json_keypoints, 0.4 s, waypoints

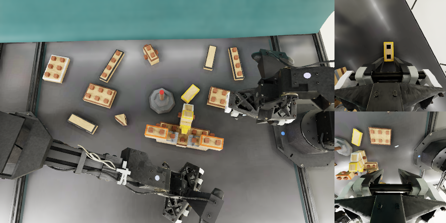R 31 -237 148, 0 -2 -100, -22 -97 2, 51. L -175 -88 19, -24 -43 -87, -87 49 0, 30. Camera -120 -7 704, 29 -2 -96, -3 -100 1
{"right": {"points": [30.5, -234.5, 267.6, 38.8, -202.8, 146.9, 23.2, -271.6, 148.4]}, "left": {"points": [-146.2, -36.9, 123.9, -197.2, -75.8, 19.4, -153.3, -100.4, 19.3]}}

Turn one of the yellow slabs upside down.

{"right": {"points": [30.6, -234.6, 267.7, 38.9, -202.7, 147.0, 23.2, -271.7, 148.4]}, "left": {"points": [-146.8, -33.7, 156.9, -185.0, -84.3, 54.5, -168.0, -94.7, 55.3]}}
